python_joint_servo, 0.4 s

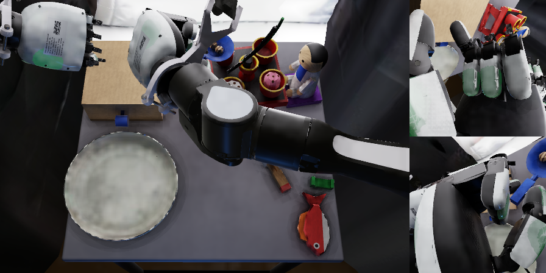R joints -7 -89 64 -76 -39 -41, 524 15 165, 16 -4 -99, -68 -73 -8, 12, tips 37 89 71, 38 52 77, 11 74 12, 24 73 -4, 37 72 -19. L joints 10 -72 116 111 -79 14, 561 223 129, -8 0 -100, 0 -100 0, 26, tips 50 -100 60, 49 -49 63, 29 -76 1, 46 -71 -7, 57 -73 -27. Camera 149 0 702, 41 0 -91, 0 -100 0
right.servo_j([-0.124, -1.547, 1.110, -1.323, -0.683, -0.722])
right.gripper.move(0.012)
right.move_thumb(0.037, 0.089, 0.071)
right.move_index(0.038, 0.052, 0.077)
right.move_middle(0.011, 0.074, 0.012)
right.move_ring(0.024, 0.073, -0.004)
right.move_little(0.037, 0.072, -0.019)
left.servo_j([0.171, -1.265, 2.026, 1.940, -1.386, 0.250])
left.gripper.move(0.026)
left.move_thumb(0.050, -0.100, 0.060)
left.move_index(0.049, -0.049, 0.063)
left.move_middle(0.029, -0.076, 0.001)
left.move_ring(0.046, -0.071, -0.007)
left.move_little(0.057, -0.073, -0.027)

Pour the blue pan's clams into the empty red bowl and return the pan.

right.servo_j([-0.078, -1.707, 1.376, -1.335, -0.854, -0.592])
right.gripper.move(0.000)
left.gripper.move(0.032)
